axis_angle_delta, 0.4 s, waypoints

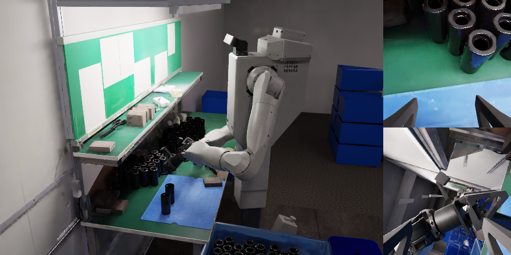R 401 -70 211, 68 69 24, 33 0 -94, 75. L 509 41 134, 63 -32 -71, -46 -89 -1, 61. Camera 557 1793 1029, -11 -93 -34, -99 11 0

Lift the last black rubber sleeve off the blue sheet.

right position: 0.0 0.0 0.0; rotation: -0.50 0.77 0.40 0.1; gripper: 7.6
left position: 2.6 -7.3 1.1; rotation: -0.21 -0.05 -0.98 4.6; gripper: 6.1
